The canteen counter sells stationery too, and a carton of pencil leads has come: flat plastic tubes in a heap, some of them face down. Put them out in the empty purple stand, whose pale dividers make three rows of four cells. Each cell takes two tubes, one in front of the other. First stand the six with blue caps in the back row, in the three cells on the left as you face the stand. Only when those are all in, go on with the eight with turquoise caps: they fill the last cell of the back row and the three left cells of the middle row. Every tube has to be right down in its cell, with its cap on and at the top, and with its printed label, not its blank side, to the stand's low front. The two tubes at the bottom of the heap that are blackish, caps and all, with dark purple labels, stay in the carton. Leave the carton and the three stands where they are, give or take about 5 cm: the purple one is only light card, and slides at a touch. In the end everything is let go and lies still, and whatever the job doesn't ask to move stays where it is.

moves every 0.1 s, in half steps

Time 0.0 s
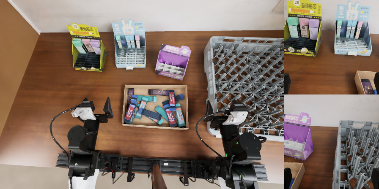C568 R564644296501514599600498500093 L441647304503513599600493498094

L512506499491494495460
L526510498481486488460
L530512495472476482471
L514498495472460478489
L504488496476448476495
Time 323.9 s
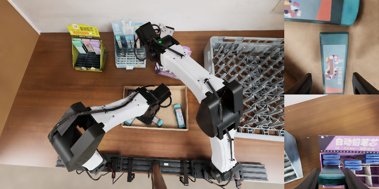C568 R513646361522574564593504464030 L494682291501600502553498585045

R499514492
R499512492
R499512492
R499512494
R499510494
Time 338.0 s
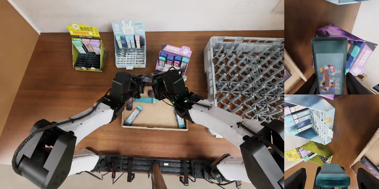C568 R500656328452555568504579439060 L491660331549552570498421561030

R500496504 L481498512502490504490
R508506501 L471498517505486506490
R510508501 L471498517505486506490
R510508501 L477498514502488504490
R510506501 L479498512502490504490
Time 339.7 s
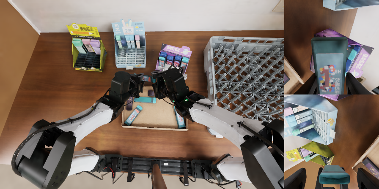C568 R501656329454556569505579439060 L488660332545552573497420559030

R508508495
R499504494500498502500
R497502494
R497502494
R499504492
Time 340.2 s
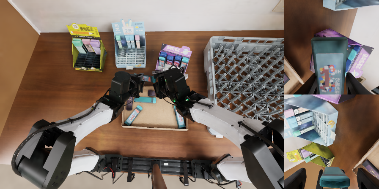C568 R502656329454555569505580440060 L488660332545552573497420560030

R499504492
R499504492
R497504492
R497502494
R498500496
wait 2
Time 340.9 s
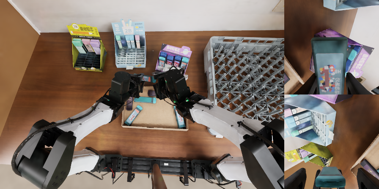C568 R502657329453556569506579440060 L488660332545552573497420560030

hold
hold
hold
R500498500500500500462
R500498500500500500462
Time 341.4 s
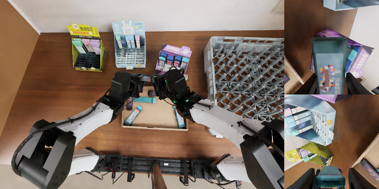C568 R502657329453555569505579439035 L488660332545552572497420560030

R500498500500500500482
R500498500500500500492
R500498500500500500492
R500498500500500500492
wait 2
L500500500500500500525
L500500500500500500525
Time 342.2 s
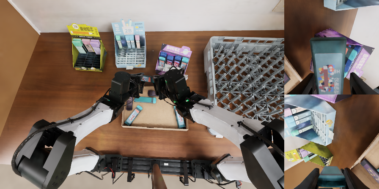C568 R502657329453556569505579439030 L488660332545552572497420560046

L500500500500500500515
hold
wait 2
R514502497500498500490 L493494489
R528508493498496498490 L486488477
R532492503501494494490 L481488464500506504490
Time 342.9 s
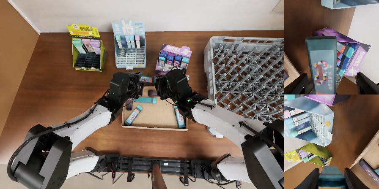C568 R503658328453556568505579438030 L488658331546551573496419559054

R528470516505492488490 L478496458501510510490
R516464521508488475490 L482504461504522520495
R507454530511484465490 L489506467507534528500
R501446532514482459490 L491512469507542533500
R501450534516482454490 L495516466509546537500
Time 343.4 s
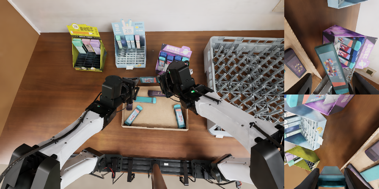C568 R508656329460568561525572435030 L483658324548556568513419557045

R501454536516482452490 L499510468511548537500
R501458534514482451490 L501506472513548537500
R497466532509482449490 L500508474515548537500
R497468532509482449490 L500506476515550535500
R497470536511482449490 L498502476517550535500
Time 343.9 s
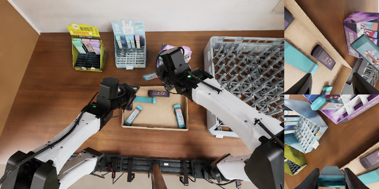C568 R509647332474577558552562441030 L480663316551567555546425548045

R497470536511482447490 L500496478517550535500
R497472534509482447490 L500490482521552534500
R497472534509482445490 L499488484521552534500
R499470536509482445490 L497492484521552532500
R501470536509482445490 L497492484521550532500
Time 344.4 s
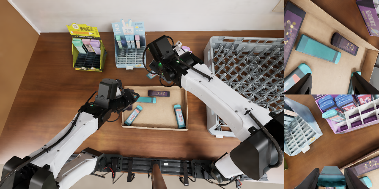C568 R509641335491583555575542449030 L478666309549575544572437528045

R501472536509482445490 L497492484519550532500
R501472534509482445490 L497492484519550534500
R501476536507482445490 L499492486519550534500
R501478536507482445490 L495494486519550534500
R504484540508484451490 L495496484519550534500
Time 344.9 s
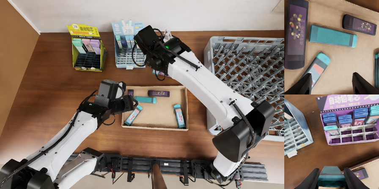C568 R509635339510583556590517459030 L476668303544583534588452503045

R504490540506486455490 L495496484519552536500
R508502545505490467490 L495496484519552536500
R511514551506494477490 L495496486519550536500
R510516541505496486490 L493498487519550536500
R507510532503498490490 L493498485519548536500
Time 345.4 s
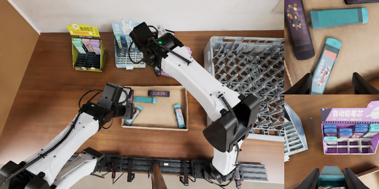C568 R509636344517580557594505465030 L474671297535590528592472473045

R508506523503500492490 L491498487517546535500
R504504520503502492490 L491498489515540531500
R504506518503502492490 L491498491512536527500
R504506518503502492490 L494496497510526519500
R505508514501502494490 L496498496508524519500
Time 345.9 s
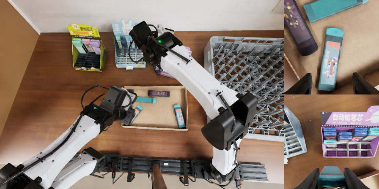C568 R509636346518579558594503466030 L473671294527592527588488453045

R503504510 L495500490506524520500
R503500506 L495502488506526522500
R502498502 L493500491506524522500
L493500495505518516500
L496498498503512510500
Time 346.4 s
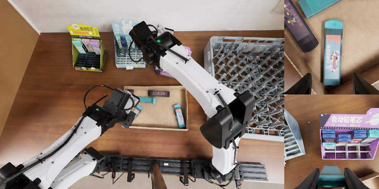C568 R510636347520579558594502465030 L472672292522594527582497443045

L498498498503508508500
L500500498501506506500
L500498498501506506500
L500500498498506504500
L500498498
